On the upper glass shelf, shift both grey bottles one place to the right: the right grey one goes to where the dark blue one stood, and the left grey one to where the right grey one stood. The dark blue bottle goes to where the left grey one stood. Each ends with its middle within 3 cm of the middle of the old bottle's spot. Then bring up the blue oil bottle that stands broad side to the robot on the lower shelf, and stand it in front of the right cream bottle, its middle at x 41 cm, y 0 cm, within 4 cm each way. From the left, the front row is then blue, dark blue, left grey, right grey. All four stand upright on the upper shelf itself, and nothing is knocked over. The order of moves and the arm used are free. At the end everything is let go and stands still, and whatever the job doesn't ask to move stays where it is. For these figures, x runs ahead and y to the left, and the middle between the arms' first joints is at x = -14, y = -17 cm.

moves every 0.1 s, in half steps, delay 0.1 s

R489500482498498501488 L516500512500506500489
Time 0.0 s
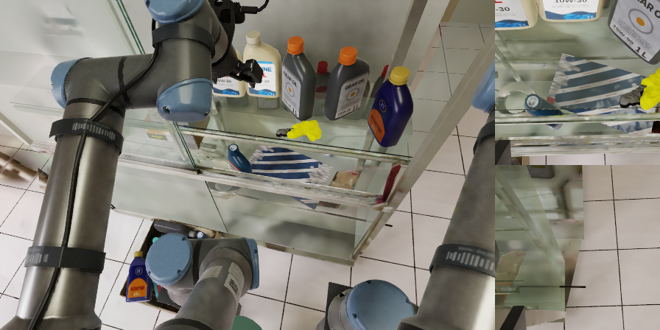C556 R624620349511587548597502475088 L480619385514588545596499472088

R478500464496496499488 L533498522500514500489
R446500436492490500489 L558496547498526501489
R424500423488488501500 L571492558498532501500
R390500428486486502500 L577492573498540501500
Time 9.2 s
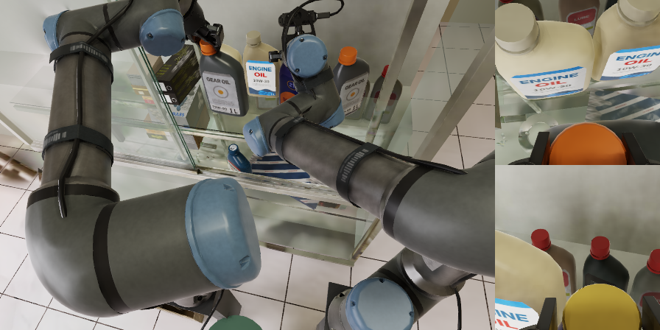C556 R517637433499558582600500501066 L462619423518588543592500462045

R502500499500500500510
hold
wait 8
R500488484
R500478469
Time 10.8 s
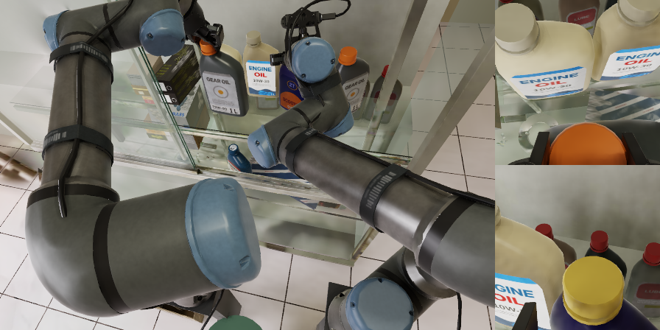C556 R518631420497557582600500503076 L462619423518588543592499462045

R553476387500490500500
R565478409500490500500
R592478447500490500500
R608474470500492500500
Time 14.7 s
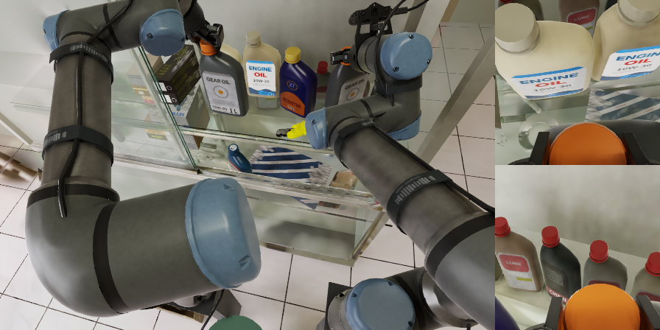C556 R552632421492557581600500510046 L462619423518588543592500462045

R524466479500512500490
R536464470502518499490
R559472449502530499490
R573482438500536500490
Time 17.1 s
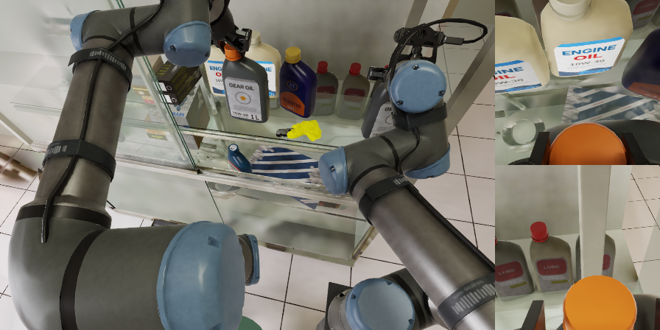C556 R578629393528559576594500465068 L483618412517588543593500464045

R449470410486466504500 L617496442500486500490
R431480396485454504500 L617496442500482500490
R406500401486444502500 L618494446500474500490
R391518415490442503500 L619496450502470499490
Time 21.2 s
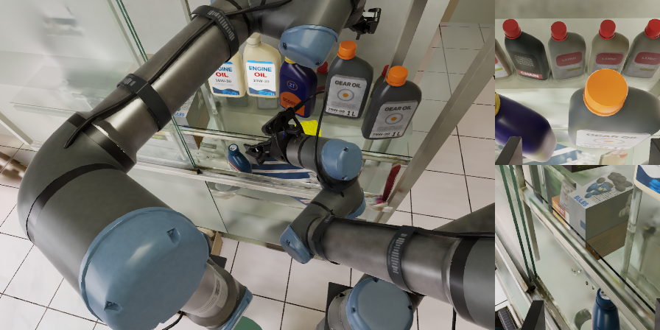C556 R482667379438549561570500571068 L538604404514579559597500476077

R416596512511488512500 L407420436524482496500
R423602512511490512500 L401422439524482496500
R430612516512494513500 L393432447522482496500
R435620521512498513500 L388434453522480496500
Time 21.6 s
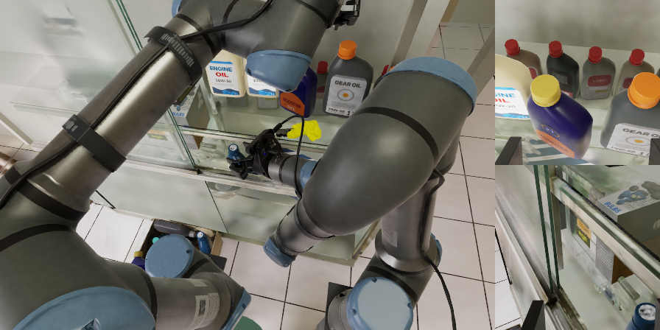C556 R467685381430539560565500576068 L520590393509569571599500488077

R449626536512506513500 L382440461522480498500
R456626547512510513500 L377444464522480498500
R481614561511522510500 L373450471518482499500
R497602569508528508500 L371454474518484499500
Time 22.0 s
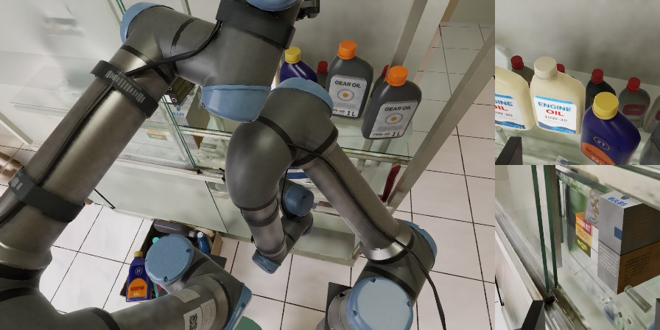C556 R459707389431528567570500572068 L497580386500559581600500500077

R519574565503532503500 L379460482517486502500
R525554557502530501500 L391468485515488500500
R531534546500528500500 L419478492511490501500
R532530541500528500500 L443486494508494500500
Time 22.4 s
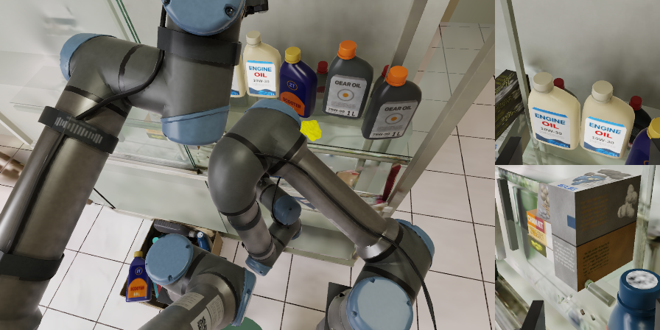C556 R464718400446526580583500556068 L477573383493551585600500508077

R530522534500524500500 L475494498
R526518528500520500500 L487496499
R515512517500510500500
R506506507
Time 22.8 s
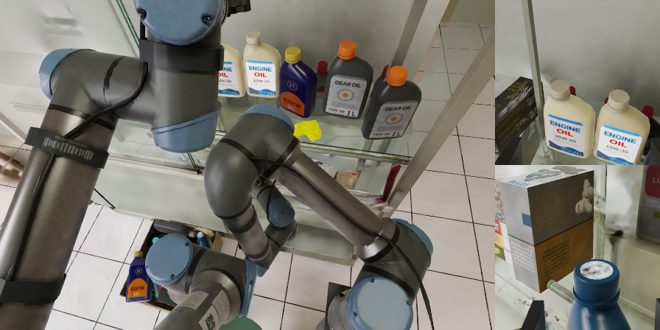C556 R468721405456525586589500545068 L474572383492550586600500509077

R501504502
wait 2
R491504515502502501500
R483506529505502503500
R475508546507502504500
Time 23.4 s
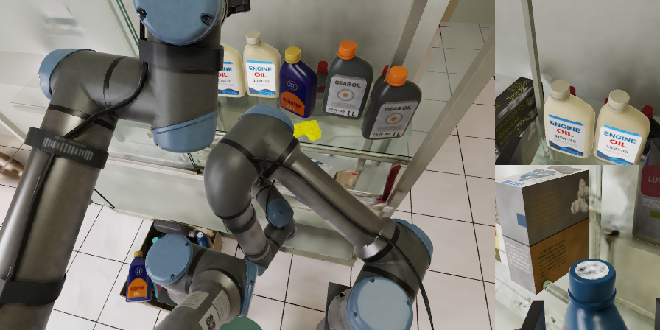C556 R467721407457524587590500545068 L474572383492550586600500509077

R472510551507500502500
R473512548502496499500
R478514541495494497500
R486514526490494494500
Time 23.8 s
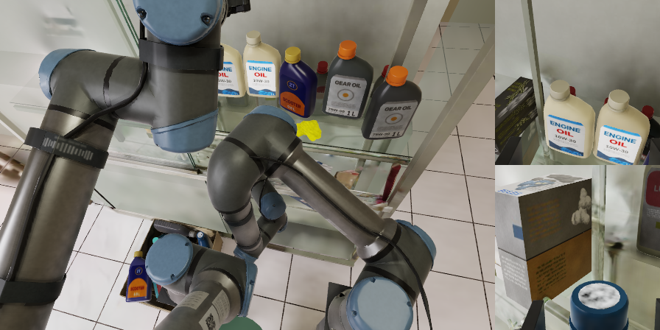C556 R462724416455523586589500546068 L474572383492550586600500509077

R490508517490496494500
R494508516493500496500
R492508519493502498500
R493504514496504499460
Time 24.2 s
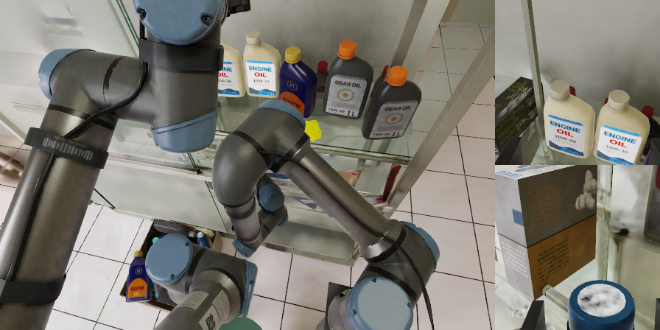C556 R460726419455529584588500547068 L474572383492550586600500509077

R498498507498502501460
R501496502500500500460
R498496501501500502460
R498496501500500500460
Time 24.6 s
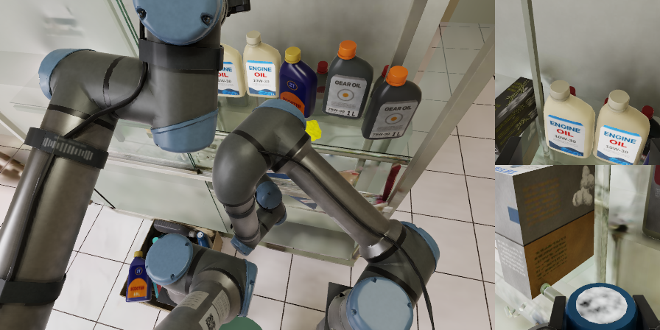C556 R460726420456530584588500547042 L474572383492550586600500509077

R499496502501500502460
R498496501502500499460
hold
hold
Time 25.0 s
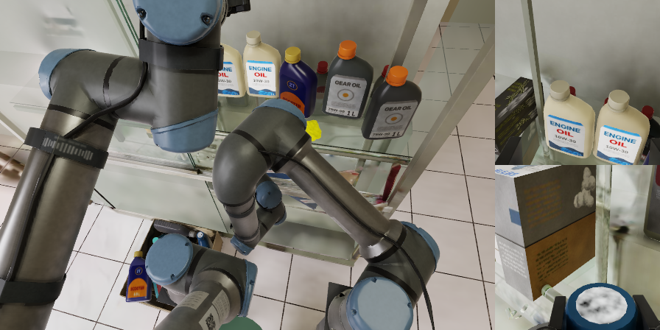C556 R460726420456529585589500546042 L474572383492550586600500509077

hold
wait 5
R498494499503500505490
R495488497509502510490
R489474497519502516490
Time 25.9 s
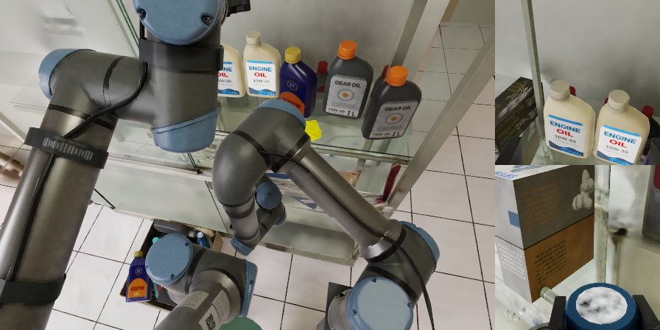C556 R460725420455526586589501546042 L474572383492550586600500509077

R484466496525504518490
R471454493533500516490
R463450491534498512490
R452448492535492499490
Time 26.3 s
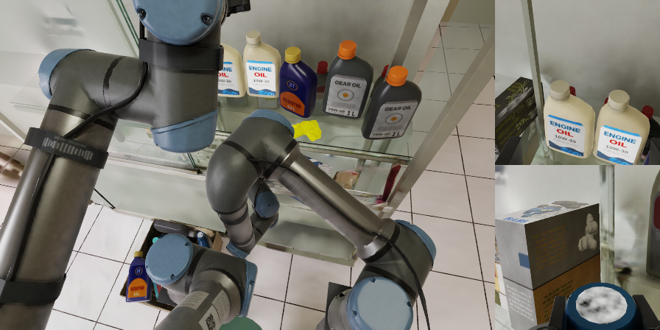C556 R455717418454505589589501546042 L474572383492550586600500509077

R450450490535490491490
R447458489532488481490
R449464487530488480490
R453472487526488474490
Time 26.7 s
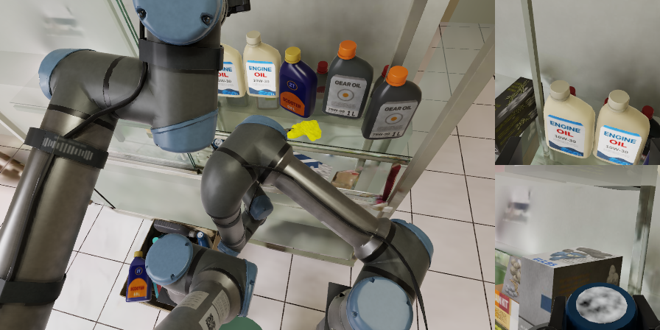C556 R446710416448492585585484550042 L474572383492550586600500509077

R457472485526486473490
R464478482523486471490
R470482481521484472490
R480488478519484470490
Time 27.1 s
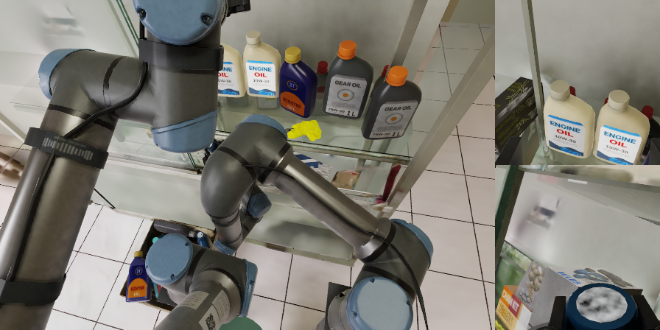C556 R439706413439489578575461553042 L474572383492550586600500509077

R483490475519484470490
R489494472519484470490
R492496469519482470490
R497498466519480470490
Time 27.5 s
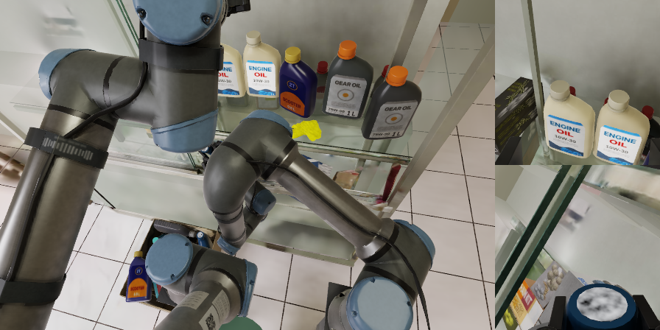C556 R437706408429494570560442555042 L474572383492550586600500509077

R501498463520480472490
R502498460520480474490
R503496456522480474490
R504490451523480475490
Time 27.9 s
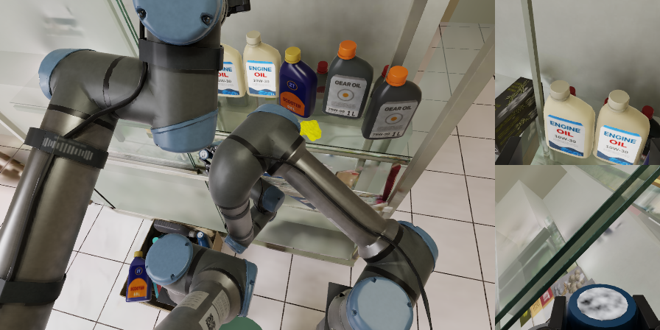C556 R437706400420499560541426553042 L474572383492550586600500509077

R502488446523480475490
R502476437524478479490
R500468430524476481490
R503458425522476488490
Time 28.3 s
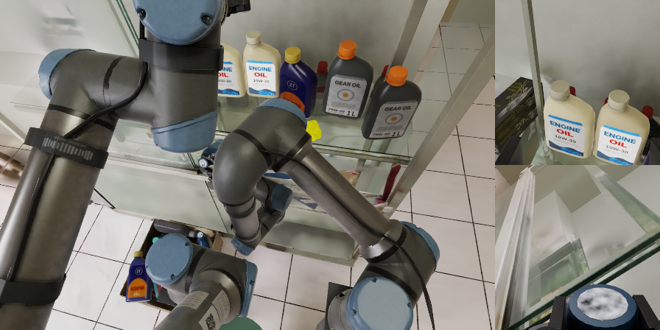C556 R438704389412503548522414546042 L474572383492550586600500509077

R504452422516478492490
R507446424505478497490
R509442425498480499490
R514436434485482504490
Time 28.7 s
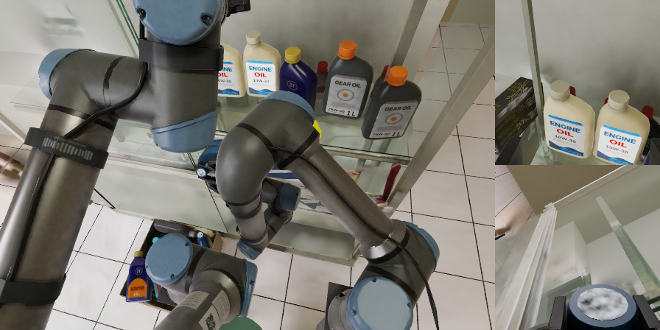C556 R439695375407504536513411544042 L474572383492550586600500509077

R518432442477486506490
R517428456469490508490
R519430470465494507490
R517430485463498508490
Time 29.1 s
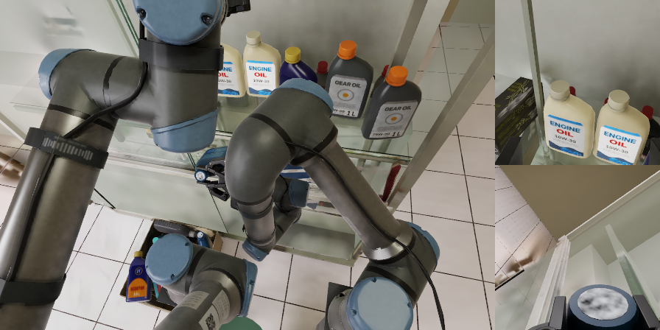C556 R442683366404506528513421560042 L474572383492550586600500509077

R514432492463500508490
R515434500463504508490
R516436506463506508490
R518430512459510509490
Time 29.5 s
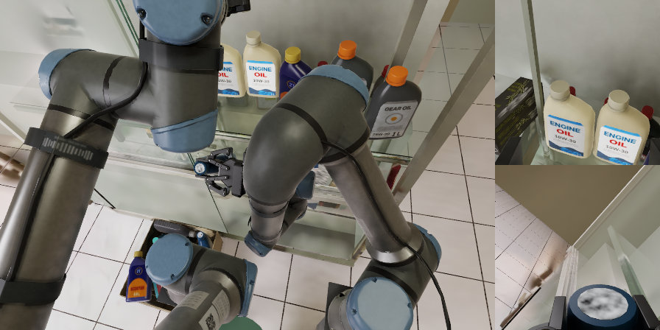C556 R445671365404508528517439577042 L474572383492550586600500509077

R519424518457514509490
R523414523456518512490
R526412528456522512490
R531408537456526514490
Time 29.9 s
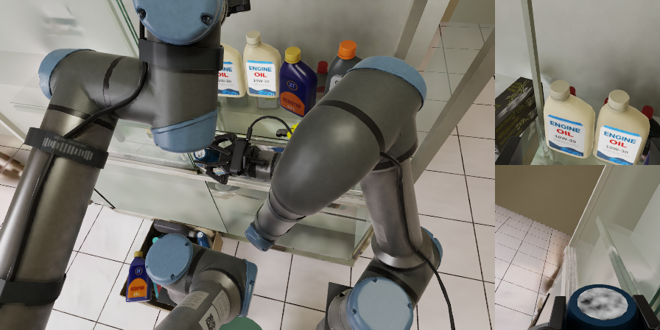C556 R448657369407511535529464589042 L474572383492550586600500509077

R532408543458528513490
R535406553462532514490
R537402563466534513490
R542406574472536511490
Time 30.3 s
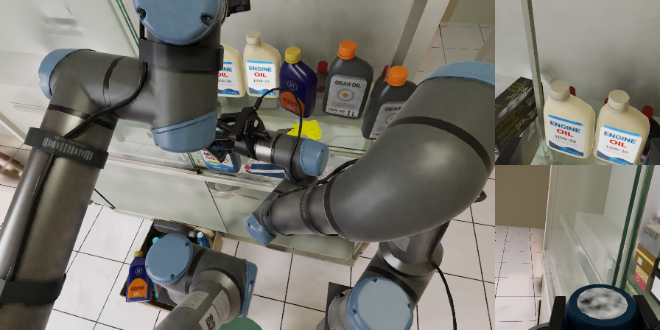C556 R455641378414514550549490587042 L474572383492550586600500509077

R546410579478536510490
R549426591485534506490
R550434596489532505490
R553456606496524499490
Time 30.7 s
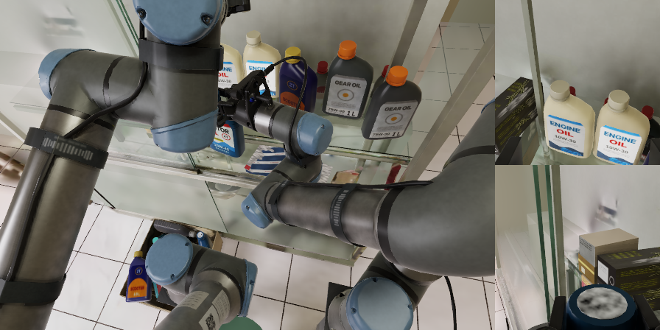C556 R463627394426518565566502575042 L474572383492550586600500509077

R553468608499520496490
R552490612502512491490
R548504611502510491490
R543522602501506489490
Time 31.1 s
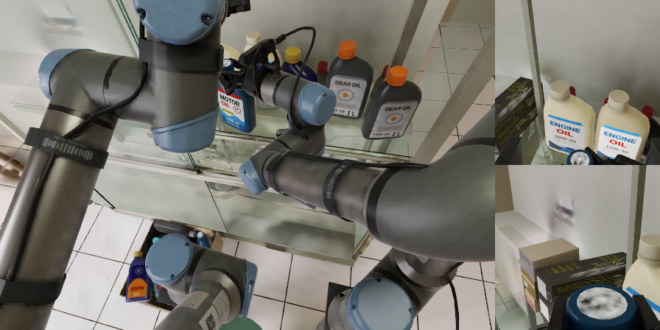C556 R472624414434520572574499568042 L474572383492550586600500509077

R536530592502504491490
R527534570502502493490
R520534553503504495490
R511528532
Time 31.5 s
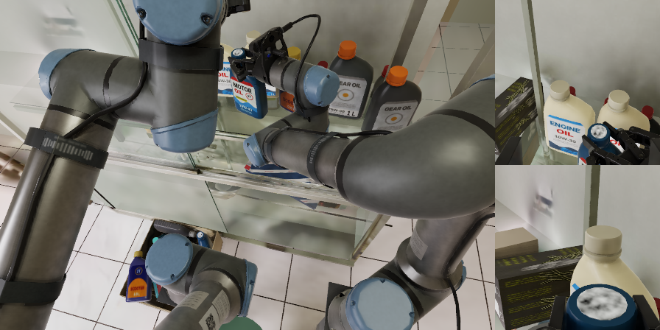C556 R478630427437523574575495566042 L474572383492550586600500509077

R509524525
R505512513
R502502506
R500494500
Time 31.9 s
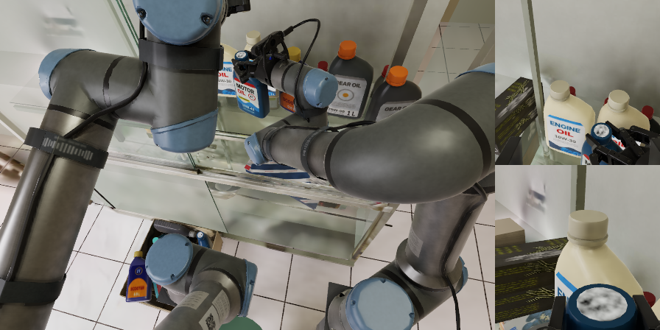C556 R479634430437523575576494565042 L474572383492550586600500509077

R500496500
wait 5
R500500500
R500504500
R500506500
R500506500
R500508500
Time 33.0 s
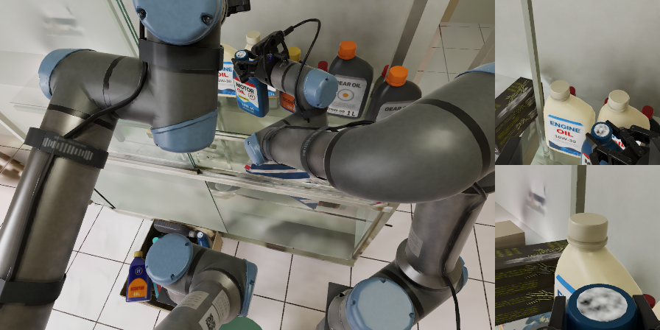C556 R479634430437522575576494565042 L474572383492550586600500509077

R500510500
R500512500
R500512500
R500510500
R500510500
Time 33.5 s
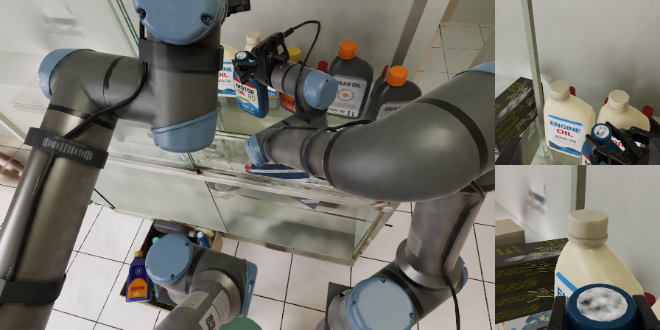C556 R479635430437522575576494565042 L474572383492550586600500509077

R500510500
R500510500
R500510500
R500512500
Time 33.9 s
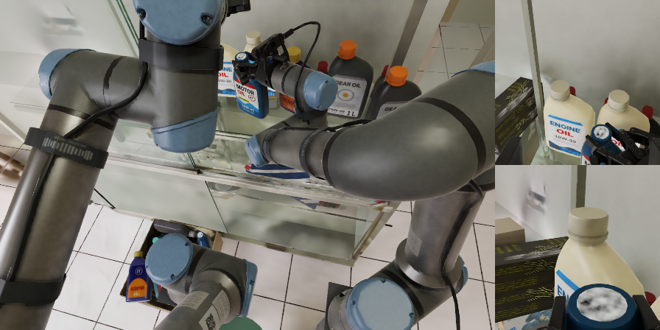C556 R479635430437522575576494565042 L474572383492550586600500509077

R500512500
R500512500
R500500500
R500500500500500500490
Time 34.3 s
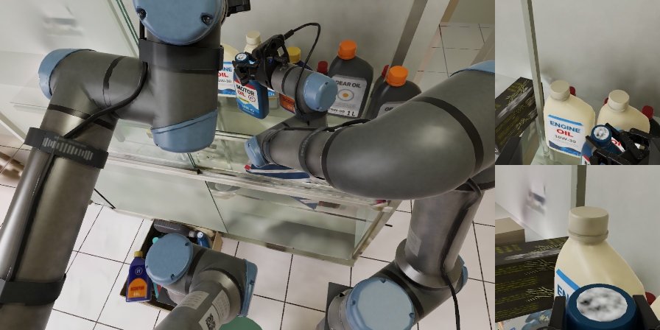C556 R479636430437522575576494565042 L474572383492550586600500509077

hold
hold
R500504500
R500506500
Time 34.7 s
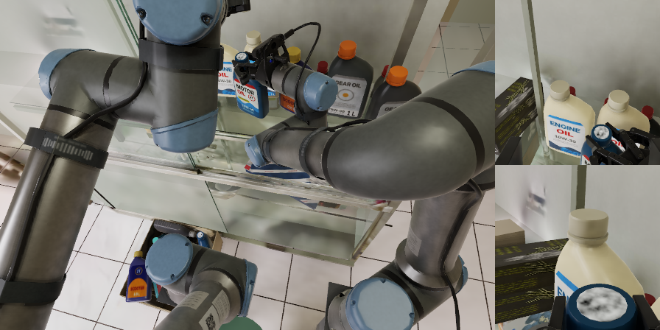C556 R479635430437521575576494565042 L474572383492550586600500509077

R500506500500500500534
R500504500500500500534
R500502500500500500534
R500502500498500499526
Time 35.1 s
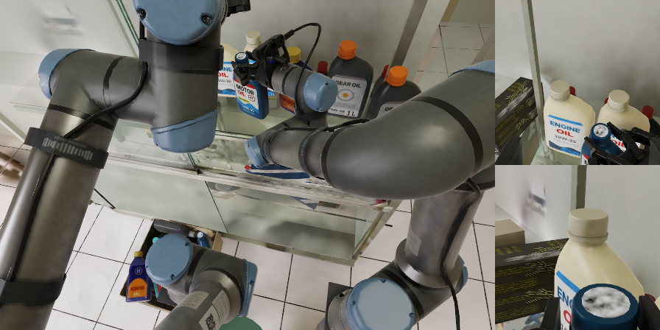C556 R479635430437521575576494565062 L474572383492550586600500509077

R500502500500500500514
hold
hold
hold
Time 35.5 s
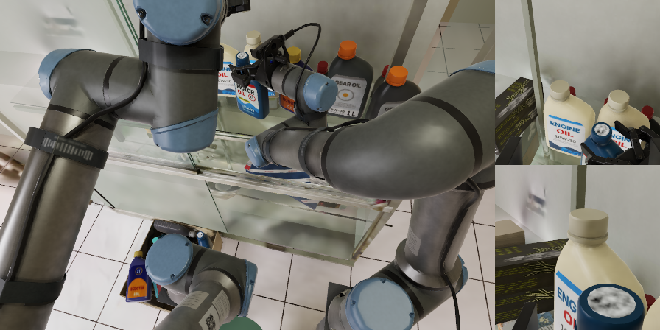C556 R479635430437521575576494565076 L474572383492550586600500509077

hold
hold
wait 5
R510492489
R519486476
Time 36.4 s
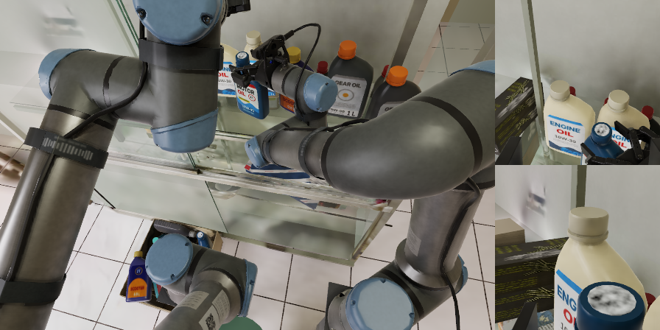C556 R479636430437521575576494565076 L474572383492550586600500509077

R533474460498498501500
R538468455
R554458438497496503500
R563452426497496505500
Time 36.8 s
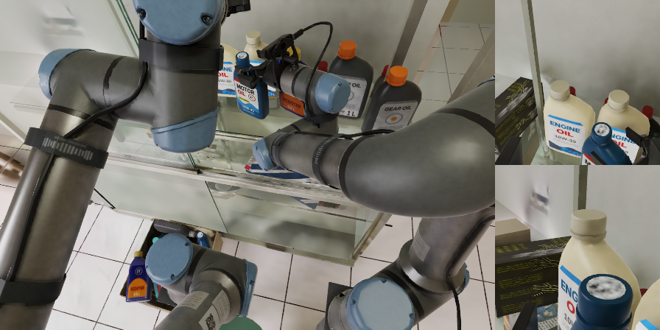C556 R485631422436522574575495566076 L474572383492550586600500509077

R568450420495494505500
R561454426495494505500
R547466444497496505500
R534474458497498505500
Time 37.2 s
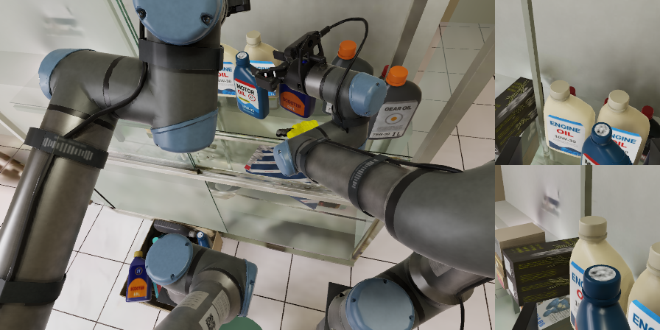C556 R497623408433522571572499569076 L474572383492550586600500509077

R516488481
R508492492
hold
hold
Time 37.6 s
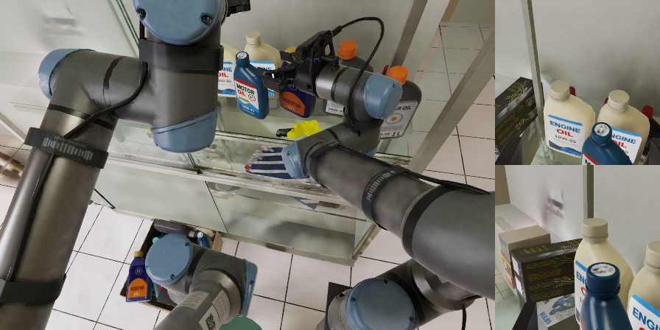C556 R499621406432522570572501569076 L474572383492550586600500509077

hold
hold
hold
hold
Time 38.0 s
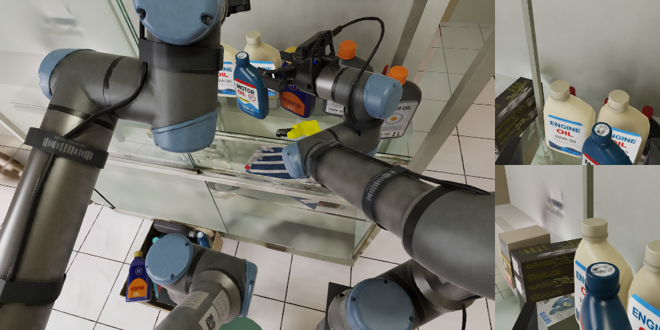C556 R499621406432522571572501569076 L474572383492550586600500509077

hold
hold
hold
hold
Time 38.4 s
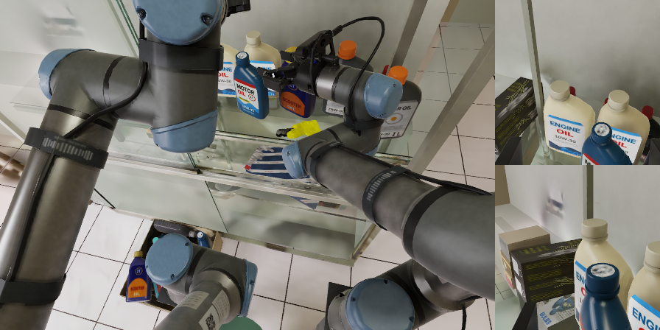C556 R499621406432521571572501569076 L474572383492550586600500509077

hold
hold
hold
hold
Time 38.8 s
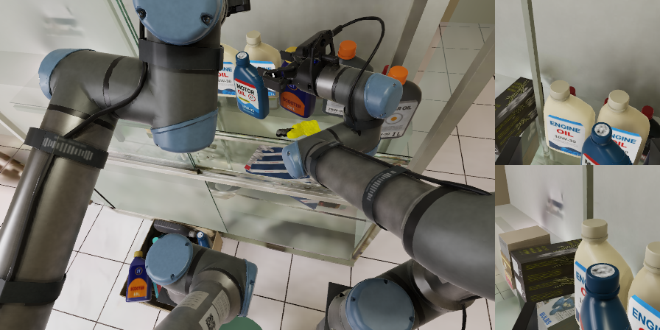C556 R499621406432521571572501569076 L474572383492550586600500509077

done
